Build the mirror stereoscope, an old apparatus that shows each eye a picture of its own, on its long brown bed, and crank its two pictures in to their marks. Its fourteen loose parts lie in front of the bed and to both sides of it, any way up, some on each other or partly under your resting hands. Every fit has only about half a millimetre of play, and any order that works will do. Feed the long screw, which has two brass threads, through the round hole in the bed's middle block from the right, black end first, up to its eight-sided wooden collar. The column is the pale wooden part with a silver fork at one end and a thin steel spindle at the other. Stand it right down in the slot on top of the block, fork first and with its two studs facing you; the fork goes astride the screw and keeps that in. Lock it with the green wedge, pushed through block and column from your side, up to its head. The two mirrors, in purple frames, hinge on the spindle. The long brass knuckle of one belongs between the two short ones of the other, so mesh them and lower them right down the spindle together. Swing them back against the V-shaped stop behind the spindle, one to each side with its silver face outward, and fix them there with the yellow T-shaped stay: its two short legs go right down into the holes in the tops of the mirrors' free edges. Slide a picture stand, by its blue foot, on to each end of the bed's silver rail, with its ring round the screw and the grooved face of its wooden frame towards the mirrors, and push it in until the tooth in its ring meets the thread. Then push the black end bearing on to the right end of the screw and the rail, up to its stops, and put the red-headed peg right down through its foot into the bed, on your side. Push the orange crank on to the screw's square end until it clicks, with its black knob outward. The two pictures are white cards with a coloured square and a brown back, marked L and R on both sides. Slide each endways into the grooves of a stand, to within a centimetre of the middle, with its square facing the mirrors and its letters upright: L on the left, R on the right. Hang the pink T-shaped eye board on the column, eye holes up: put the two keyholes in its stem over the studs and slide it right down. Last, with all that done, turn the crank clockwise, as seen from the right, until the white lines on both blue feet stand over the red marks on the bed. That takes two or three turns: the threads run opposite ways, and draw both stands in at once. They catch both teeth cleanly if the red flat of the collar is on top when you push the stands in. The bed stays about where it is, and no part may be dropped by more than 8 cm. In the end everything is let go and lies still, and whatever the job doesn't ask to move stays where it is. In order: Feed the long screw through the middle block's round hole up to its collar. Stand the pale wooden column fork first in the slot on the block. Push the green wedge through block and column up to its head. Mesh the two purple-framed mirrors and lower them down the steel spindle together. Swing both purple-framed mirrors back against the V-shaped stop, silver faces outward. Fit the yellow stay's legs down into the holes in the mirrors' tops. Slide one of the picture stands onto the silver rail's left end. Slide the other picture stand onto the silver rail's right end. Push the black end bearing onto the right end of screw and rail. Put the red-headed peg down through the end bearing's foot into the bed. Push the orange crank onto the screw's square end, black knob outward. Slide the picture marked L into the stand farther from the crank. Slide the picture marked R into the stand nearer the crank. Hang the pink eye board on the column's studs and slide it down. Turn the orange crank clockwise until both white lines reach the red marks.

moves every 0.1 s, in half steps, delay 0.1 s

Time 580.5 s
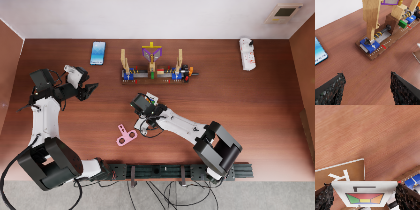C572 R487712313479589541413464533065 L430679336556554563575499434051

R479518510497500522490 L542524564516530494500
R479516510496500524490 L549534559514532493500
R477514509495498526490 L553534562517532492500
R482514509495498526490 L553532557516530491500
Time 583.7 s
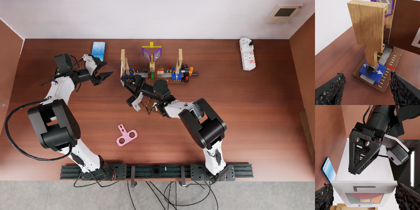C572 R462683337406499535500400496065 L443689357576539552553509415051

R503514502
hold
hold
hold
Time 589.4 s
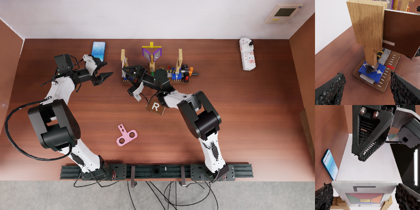C572 R462685350406500535500400498066 L443689357576539552553509415051

R500500514
R501500517
R502500516
R502500516
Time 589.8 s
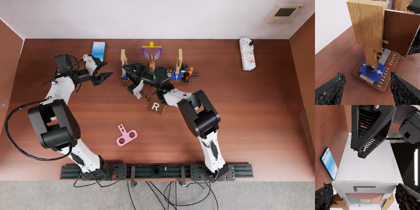C572 R462685353406500535500400498066 L443689357576539552553509415051

R499500516
R499500516
R501500517
R501500517
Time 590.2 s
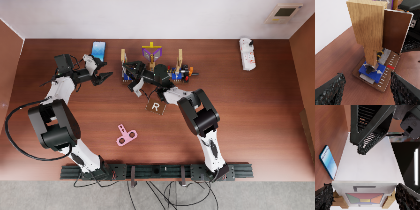C572 R462685355406500535500400498066 L443689357576539552553509415051

R502500516
R502500508
R499500504
hold
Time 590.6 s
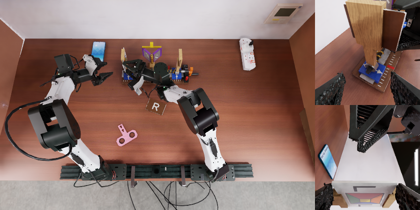C572 R462685357406500535500400498066 L443689357576539552553509415051

hold
hold
R501500503501502498523
R501500503501502498523
R502502501501502498512
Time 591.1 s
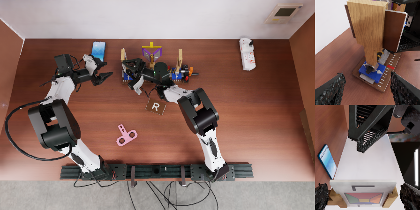C572 R462685357406500534500400499082 L443689357576539552553509415051

hold
hold
hold
R519492486502500501500
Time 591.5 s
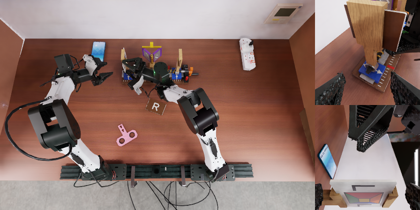C572 R462685357406500535500400498088 L443689357576539552553509415051

R536486476501498503500
R535486473
R539474471
R536458468504496505500
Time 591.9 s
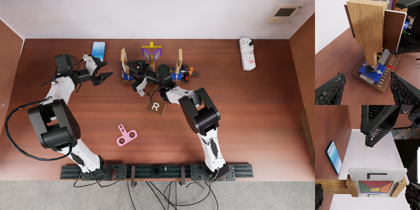C572 R466689357407502537498400500088 L443689357576539552553509415051

R535460466504494505500
R527466470502494504500
R522474474501494503500
R519478475501494503500
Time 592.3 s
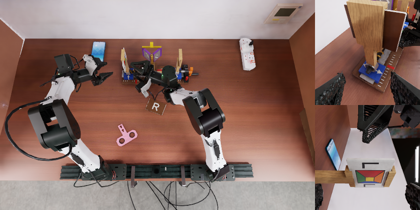C572 R471687355407501537499400499088 L443689357576539552553509415051

R518478476502494504500
R518478476502494504500
R517478478501494503500
R518480476501494503500
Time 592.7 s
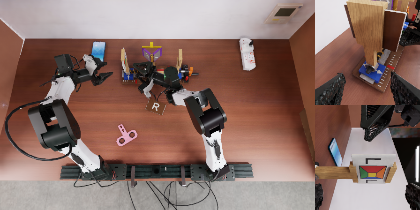C572 R474689354407501537499400499088 L443689357576539552553509415051

R514476478502494501500
R510474478503494502500
R506474480503494502500
R503474478502494501500
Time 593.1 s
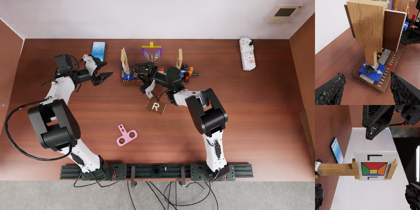C572 R475689354407501537499400500088 L443689357576539552553509415051

R504474479503494502500
R503472481503494502500
R503478485
R501486491
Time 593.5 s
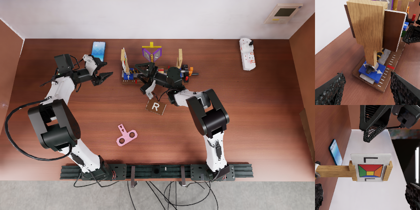C572 R476687353407501536499400499088 L443689357576539552553509415051

R502496494
hold
hold
hold
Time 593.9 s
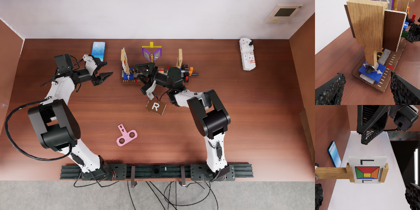C572 R476686351406500534499400499088 L443689357576539552553509415051

hold
R508508498490502501500 L480492479492490502500
R516518494478502500500 L461482457486480503500
R516520494478502500500 L460474456486478503500
R520524492470502502500 L450456452491474506500
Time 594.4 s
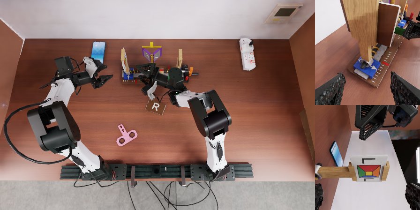C572 R477687351406502535499400503088 L442690352574542552556503417051

R523528487464502503500 L450454442488472507500
R523526487464502503500 L456464444487474506500
R527528485462504503500 L458462441488474507500
R531530480456504504500 L462464434487474506500
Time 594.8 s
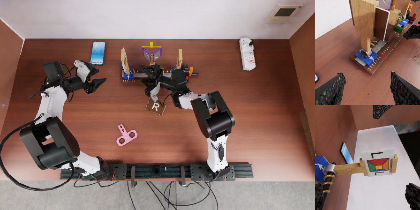C572 R482690349407507536500402518088 L437683344567548557565500424051

R523526484464504503500 L470472448491480503500
R523524484465504505500 L469474446491478506500
R522526481463504504500 L471484432487474506500
R522526481466504504500 L471486435486476503500
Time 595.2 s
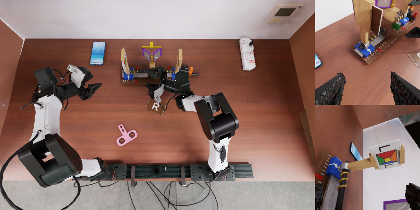C572 R486694346408512538502406535088 L433679334560553560572497431051

R522524481465504505500 L472484433488474504500
R524526478462504506500 L473494425485472504500
R523526480465504505500 L477498430485472504500
R527528475461506505500 L479496438487474506500
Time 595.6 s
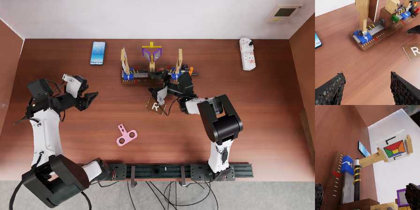C572 R491697343409516538506413549088 L431677322551558563580493441051

R530532470455508506500 L482502437486474503500
R533536465450508507500 L484508456487480501500
R534538463447510508500 L487504477494488501500
R534538460446510509500 L488504492496492499500
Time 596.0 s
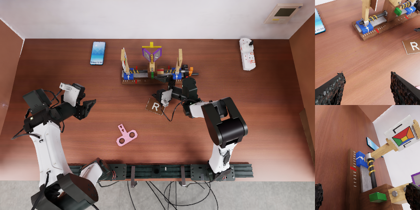C572 R496701338411522539510426566088 L430677314544563565586492449051

R532536459446510509500 L490504493496494499500
R531536458446512509500 L490502493496494499500
R530534455447512510500 L490502493
R529534452447512510500 L493500496
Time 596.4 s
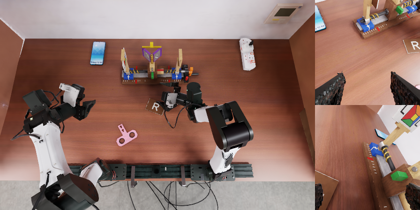C572 R503706332412529538518446582088 L429677313543564564587491451051

R531536453446514509500 L497498498
R531536451447514510500
R528532451449514512500
R517526463461508508500
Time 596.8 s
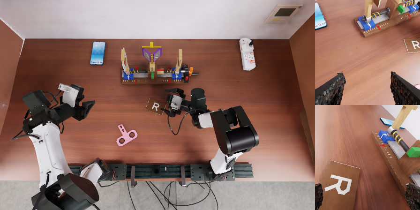C572 R508710325414535538527469591088 L429677313542564564587490452051

R512522467464508507500
R511520469468508508500
R512522467468508508500
R509520475472506506500
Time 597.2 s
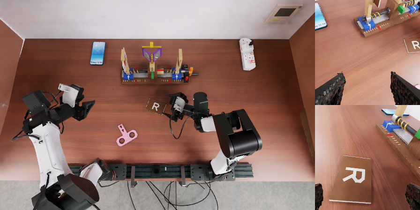C572 R511713320415538536533485593088 L429677313542564564587491453051

R497518483481502504500
R489516491486500503500
R484520492487500501500
R481522492487500501500
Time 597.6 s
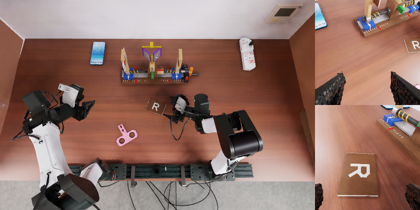C572 R512714318415539536536493593088 L429677313542564564587491453051

R478528493487500501500
R478534493486500500500
R484536492487500498500
R489530495489500498500
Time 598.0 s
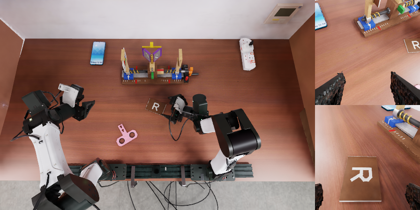C572 R510714318415538536537495593088 L429677313542564564587491453051

R492526494491500496500
R492526494491500496500
R492526494492498497500
R492526494492498497500
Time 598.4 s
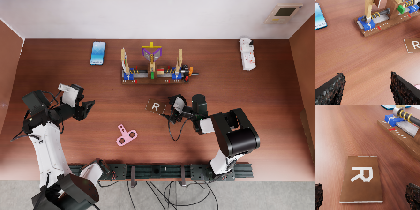C572 R510715318415539536537496593088 L429677313542564564587491453051

R493520496494498498500
R494508501
R497502505
R498498506
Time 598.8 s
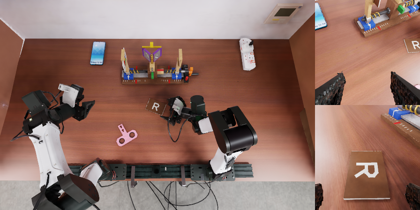C572 R509718316415541534536499593088 L429677313542564564587491453051

R498498506
R499496504
hold
hold
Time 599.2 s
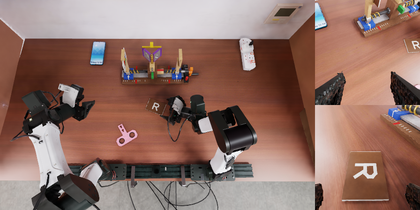C572 R509718317415541534536499593088 L429677313542564564587491453051

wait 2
R489498505501500491500
R478496512503498485500
R470506516502498479500
R471510522503498478500
R479512520503500481500
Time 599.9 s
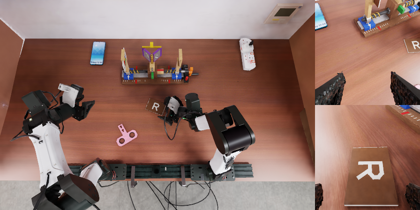C572 R505721317418550529535503594088 L429677313542564564588491453051

R480510523506502487500
R481512521504504493500
R483514515501504496500
R485512512
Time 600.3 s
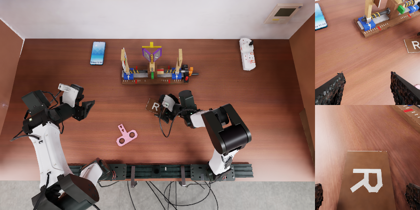C572 R501723319421555529534500594088 L429677313542564564588491453051

R487508513
R486508510
R487508508
R487508508
